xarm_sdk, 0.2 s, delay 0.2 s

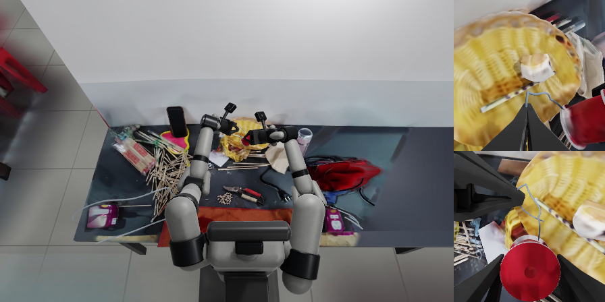R 548 -58 138, 41 56 -72, 38 -82 -43, 48. L 605 1 120, 22 -68 -69, -65 -63 42, 0. Camera -145 35 1221, 50 1 -87, -1 -100 -2
right.set_servo_cartesian([547.8, -58.0, 137.6, -149.1, -33.4, 6.5])
right.set_gripper_position(455)
left.set_servo_cartesian([605.3, 1.3, 119.6, 149.1, -36.0, -26.6])
left.set_gripper_position(0)

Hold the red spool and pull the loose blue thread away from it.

right.set_servo_cartesian([538.4, -54.5, 140.0, -149.1, -33.6, 6.4])
right.set_gripper_position(348)
left.set_servo_cartesian([607.4, 0.6, 120.6, 148.8, -35.9, -26.6])
